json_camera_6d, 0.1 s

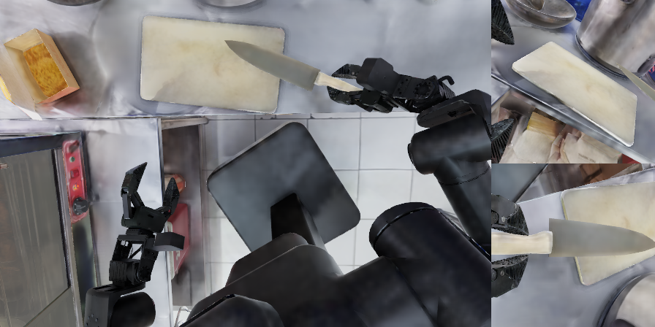R 217 -201 718, -48 -35 81, 37 -91 -18, 26. L -215 6 732, 14 -89 43, 52 44 73, 88. Camera 868, -6 17 -98
{"right": {"position": [0.217, -0.201, 0.718], "rotation": [-0.796, -0.217, -0.565, 0.374, -0.910, -0.178], "gripper": 0.026}, "left": {"position": [-0.215, 0.006, 0.732], "rotation": [0.841, -0.122, -0.527, 0.523, 0.436, 0.732], "gripper": 0.088}}

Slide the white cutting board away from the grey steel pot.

{"right": {"position": [0.295, -0.191, 0.708], "rotation": [-0.793, -0.243, -0.559, 0.404, -0.897, -0.182], "gripper": 0.000}, "left": {"position": [-0.172, -0.036, 0.769], "rotation": [0.941, -0.002, -0.338, 0.283, 0.550, 0.786], "gripper": 0.081}}
